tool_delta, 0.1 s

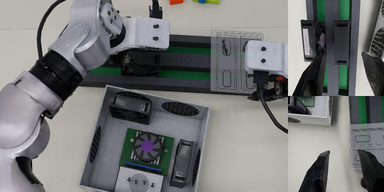R 192 575 230, -46 89 6, 12 0 99, 38. L -18 592 303, 33 93 13, -6 16 -99, 46. Camera 721, 0 94 34, 100 0 0

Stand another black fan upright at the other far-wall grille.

R499500500500500501499 L501499498501499500501
